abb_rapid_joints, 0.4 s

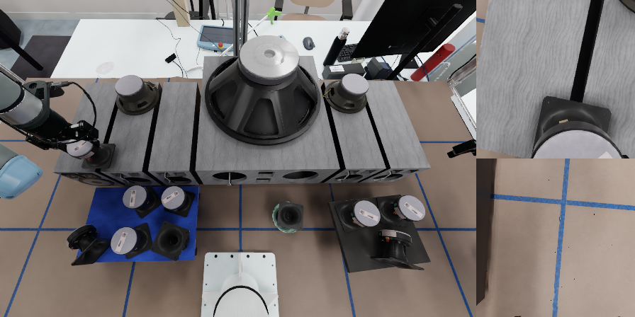R joints 87 -98 99 -86 133 2, 443 -808 186, 0 -3 -100, 7 -100 3, 88. L joints -65 -95 -128 -72 -130 -50, 430 480 285, 0 0 -100, 26 -97 0, 81. Camera 165 11 811, 39 -1 -92, -1 -100 1
T_ROB_R: MoveAbsJ [86.6,-97.5,98.6,-85.8,132.9,2.2], vmax, fine, tool0;
T_ROB_R: g_MoveTo 87.6;
T_ROB_L: MoveAbsJ [-64.7,-95.0,-128.1,-72.0,-129.7,-49.8], vmax, fine, tool0;
T_ROB_L: g_MoveTo 81.3;

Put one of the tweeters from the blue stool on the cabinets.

T_ROB_L: MoveAbsJ [-64.6,-95.0,-127.5,-72.7,-129.6,-50.6], vmax, fine, tool0;
T_ROB_L: g_MoveTo 41.0;
